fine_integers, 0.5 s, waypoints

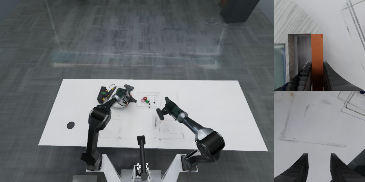R 316 -210 148, 40 -23 -89, 87 39 29, 30. L 442 100 48, 27 -12 -95, -40 -92 0, 13. Camera -110 8 1059, 53 2 -85, 1 -100 -2
31606,-20960,14845,15111,21911,537,3007,44205,9982,4756,29813,-6170,4574,1310

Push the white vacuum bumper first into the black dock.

31619,-20963,14867,15104,21906,536,3030,45226,10005,4757,30625,-2931,4573,0
